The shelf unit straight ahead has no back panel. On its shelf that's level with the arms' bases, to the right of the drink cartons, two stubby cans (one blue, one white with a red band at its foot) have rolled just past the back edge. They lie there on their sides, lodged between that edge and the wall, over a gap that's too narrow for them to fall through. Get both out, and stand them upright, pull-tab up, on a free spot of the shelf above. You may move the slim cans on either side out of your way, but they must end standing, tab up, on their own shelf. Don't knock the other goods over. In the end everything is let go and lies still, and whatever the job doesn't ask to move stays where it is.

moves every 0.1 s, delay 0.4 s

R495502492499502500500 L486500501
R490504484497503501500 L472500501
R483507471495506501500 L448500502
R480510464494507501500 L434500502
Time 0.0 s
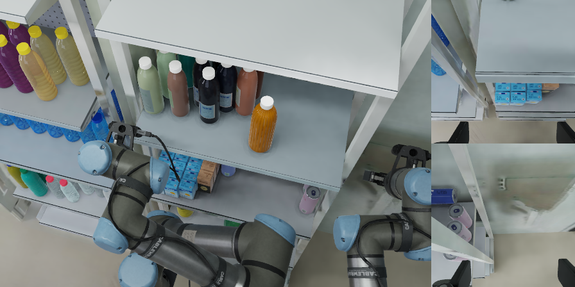C559 R620772378515587547596499472088 L445775397514587547597499474088

R476512459493508501500 L424500503
R475514458493508502500 L424500503
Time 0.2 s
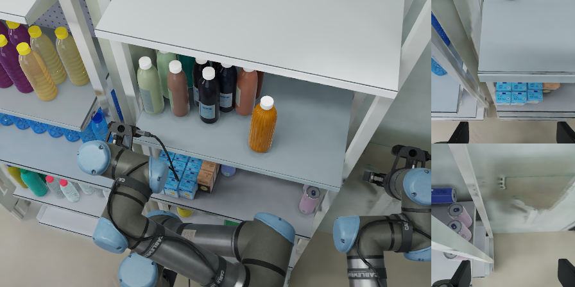C559 R618773376516588545595499470088 L440775398514587547597499474088

R473515464493508502500 L424500503
R473516470494508502500 L424500503
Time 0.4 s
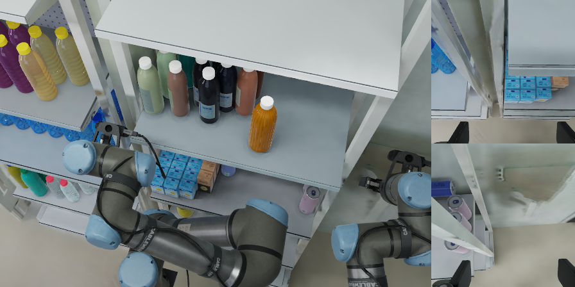C559 R614775369517590541594498466088 L429775398514587547597499474088

R472517479495508502500 L424500503
R472518483496508502500 L424500503
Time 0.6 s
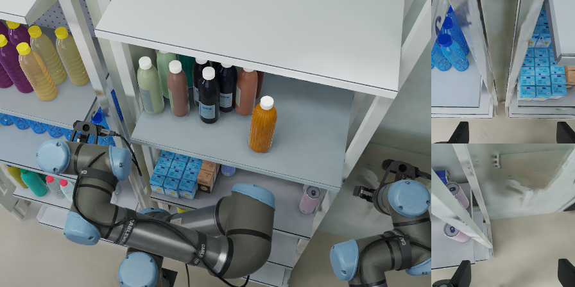C559 R610777362518592536592497461088 L415775399514587547597499474088

R470518489497508501500 L424500502
R469518491498508501500 L424500502
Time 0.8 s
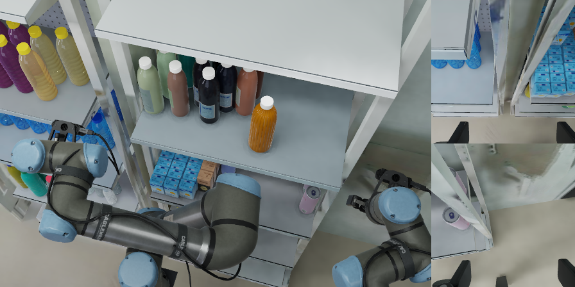C559 R605780356518593531590497457088 L401775399514587547597499474088

R467519494499509500500 L438500502
R467520495500509501500 L451500502
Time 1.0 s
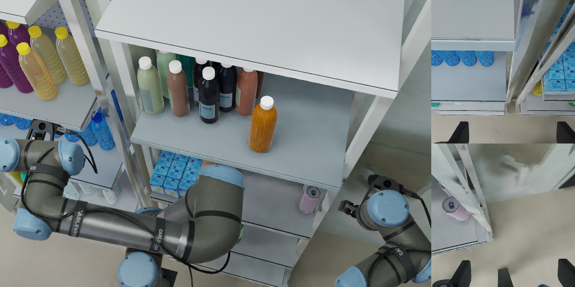C559 R600784353519594528588497452088 L388775400514587547597499474088

R467522497502509500500 L476500501
R466523498503509501500 L489500500
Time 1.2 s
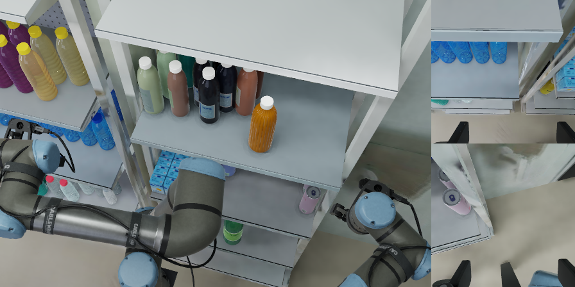C559 R594787351520595525585496448088 L374774401514587547597499474088

R465525500505510501500
R464527502506510501500
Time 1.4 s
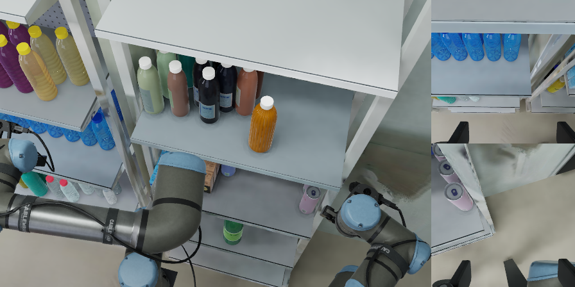C559 R588791350521595524582496443088 L365774401514587547597499474088

R461533506509512501500
R459538509511513501500
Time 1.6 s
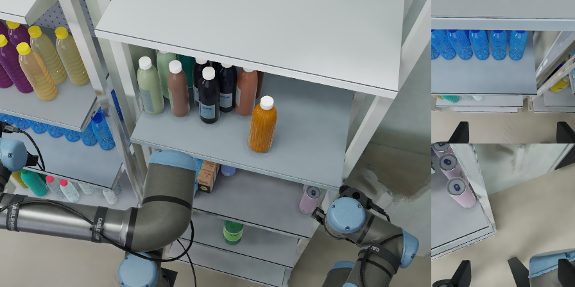C559 R582795350522594524579498438088 L362774401514587547597499474088

R457547518514516502500
R457551525515517503500
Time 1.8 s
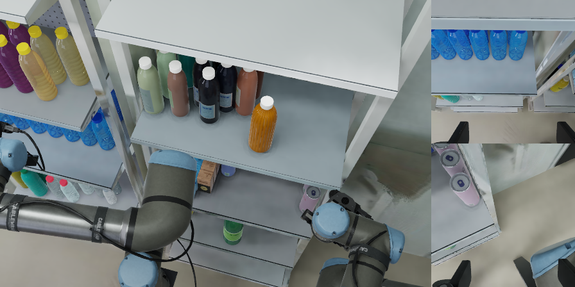C559 R575800350523594526574500433088 L362774401514587547597499474088

R463552535515517504500
R468548540515516504500
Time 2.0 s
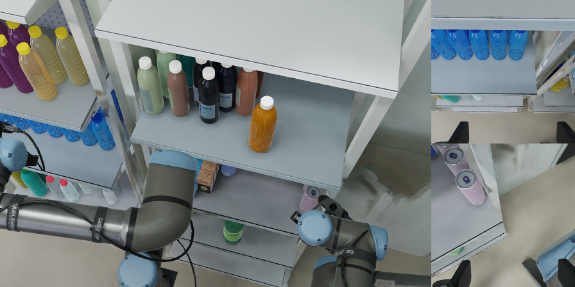C559 R568806352525592530569506427088 L362774401514587547597499474088

R477541545513515504500
R481536546512514504500
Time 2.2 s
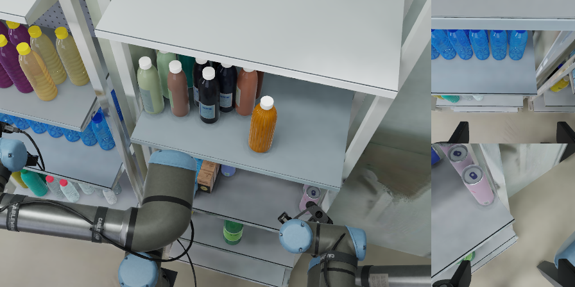C559 R560816356527589536560514422088 L362774401514587547597499474088

R488531548510513505500
R489529548509512505500
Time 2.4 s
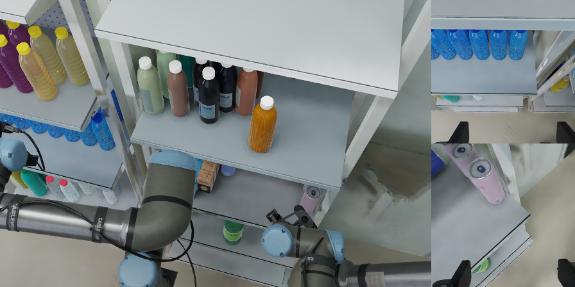C559 R554825363528586542552523418088 L362774401514587547597499474088

R492526550508512505484
R493525551508511505484
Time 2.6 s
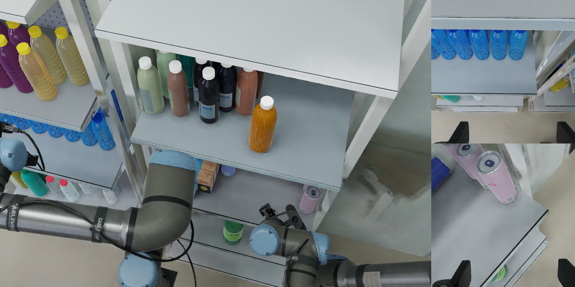C559 R550831371530584546543531415088 L362774401514587547597499474088

R496523555508511506484
R496522557508511507500
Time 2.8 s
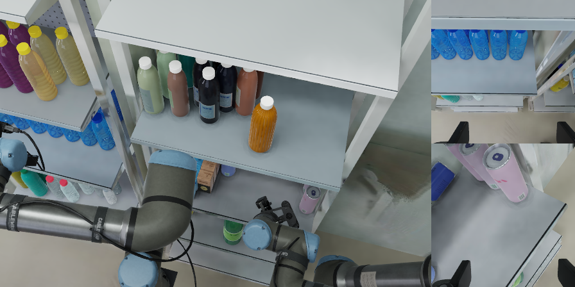C559 R548837380531582549535538414088 L362774401514587547597499474088

R498521563508511508500
R499521567508511509500
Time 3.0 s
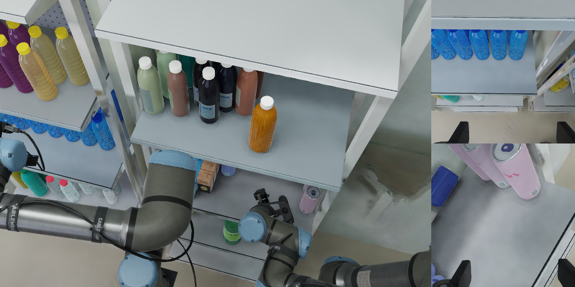C559 R547841389532580550528543414073 L362774401514587547597499474088

R501518573508510510500
R501516574507510511500
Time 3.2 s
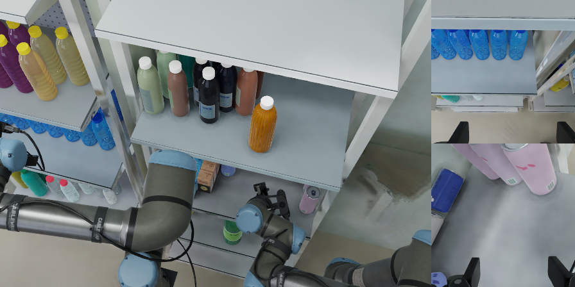C559 R546845400532579552520549415072 L362774401514587547597499474088

R503511576505509512500
R505507576504508513500
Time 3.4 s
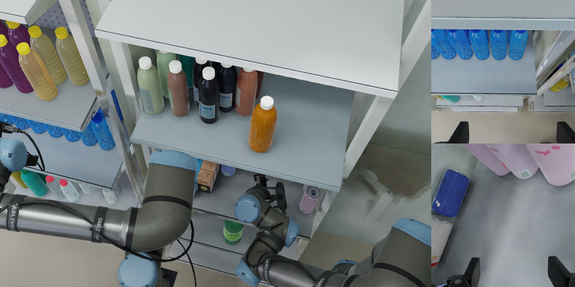C559 R546849412531578554511554416072 L362774401514587547597499474088

R507503576503506514500
R508501575502505515500
